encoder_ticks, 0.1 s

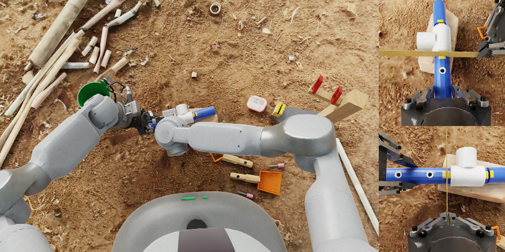R joints -2 83 -73 74 132 -22 65, 401 58 104, 15 -2 -99, 24 -97 6, 2. L joints 23 -50 38 -69 -15 19 45, 460 136 94, 8 -47 -88, -97 -23 3, 32. Camera 148 25 1255, 26 0 -97, -2 -100 0
2022,2987,1214,2888,3545,1800,2783,2,2307,1483,2485,1268,1878,2263,2555,32

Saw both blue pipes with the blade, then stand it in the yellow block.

2031,3009,1224,2829,3560,1760,2764,0,2307,1483,2485,1268,1878,2263,2555,0
